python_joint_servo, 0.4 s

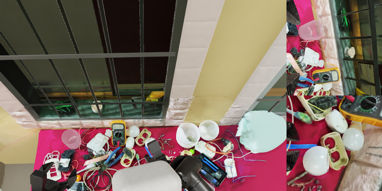R joints -2 -23 34 -120 -45 63 -33, 371 -36 17, 53 26 -81, 45 -89 1, 18. L joints 56 7 48 -161 27 48 -33, 277 329 234, 80 -23 -56, -28 -96 0, 92. Camera 7 0 1334, 47 -1 -88, -2 -100 -1
right.servo_j([-0.043, -0.400, 0.601, -2.099, -0.786, 1.101, -0.575])
right.gripper.move(0.018)
left.servo_j([0.972, 0.123, 0.840, -2.807, 0.480, 0.831, -0.578])
left.gripper.move(0.092)

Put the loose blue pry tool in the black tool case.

right.servo_j([-0.044, -0.402, 0.606, -2.090, -0.779, 1.091, -0.569])
right.gripper.move(0.017)
